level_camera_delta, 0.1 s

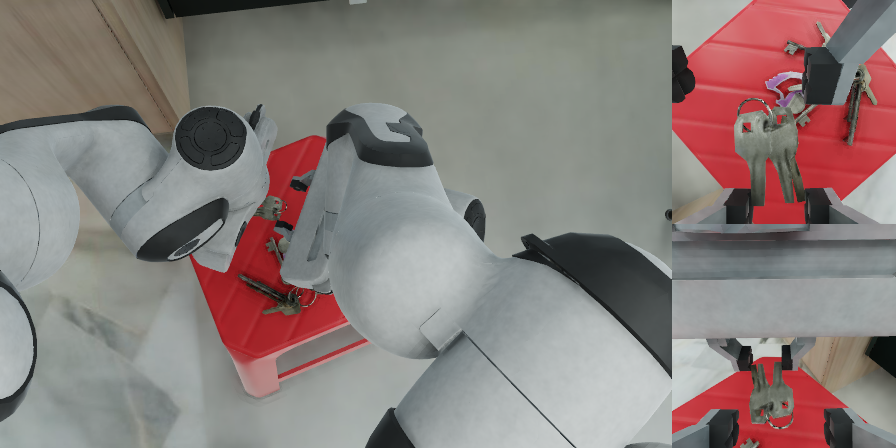R -58 1023 240, -73 64 25, 32 0 95, 48. L -123 1037 247, 0 100 0, -32 0 -95, 28. Camera 1157, 0 98 21, 100 0 0

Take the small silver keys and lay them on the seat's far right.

R497500498500499499501 L500500500500500500493
